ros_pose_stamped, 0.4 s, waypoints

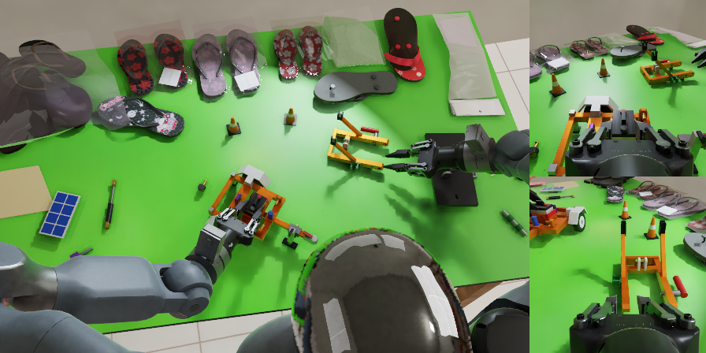R 504 -305 54, 37 74 -57, 89 -45 -1, 28. L 434 40 91, 67 -54 -50, -63 -78 -1, 32. Camera -38 104 1206, 43 -8 -90, -18 -98 0
right_pose: {position: {x: 0.5036, y: -0.3050, z: 0.0539}, orientation: {x: -0.755, y: -0.462, z: -0.395, w: 0.246}}
right_gripper: {position: 0.0276}
left_pose: {position: {x: 0.4336, y: 0.0401, z: 0.0909}, orientation: {x: 0.816, y: -0.292, z: 0.472, w: 0.164}}
left_gripper: {position: 0.0319}

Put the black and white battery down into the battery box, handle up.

right_pose: {position: {x: 0.5032, y: -0.3051, z: 0.0534}, orientation: {x: -0.756, y: -0.460, z: -0.396, w: 0.246}}
right_gripper: {position: 0.0279}
left_pose: {position: {x: 0.4336, y: 0.0399, z: 0.0822}, orientation: {x: 0.816, y: -0.297, z: 0.469, w: 0.162}}
left_gripper: {position: 0.0000}
